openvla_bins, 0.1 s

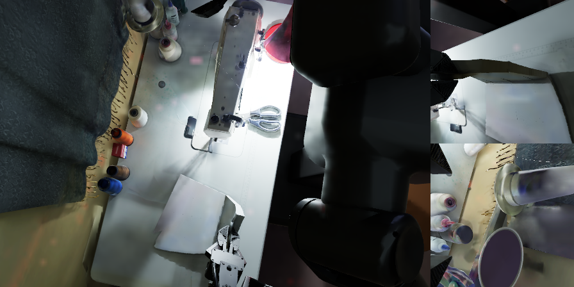R -78 -413 959, -80 19 57, -11 -98 17, 103. L 36 243 916, 11 -37 92, -95 -32 -1, 9. Camera 1141, 0 -15 -99

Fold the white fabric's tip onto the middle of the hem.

128 128 128 128 128 128 255 118 123 127 130 129 123 0
